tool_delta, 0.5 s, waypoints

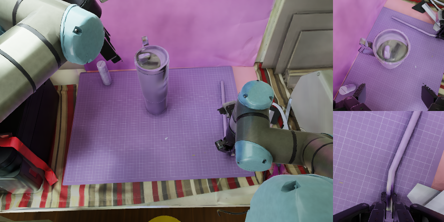R 192 827 358, 0 100 0, 95 0 32, 9. L -149 505 497, 28 95 13, 42 1 -91, 87. Camera 843, -2 85 52, 100 2 0

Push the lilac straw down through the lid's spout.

R533479352509530556491 L500500500500500500501
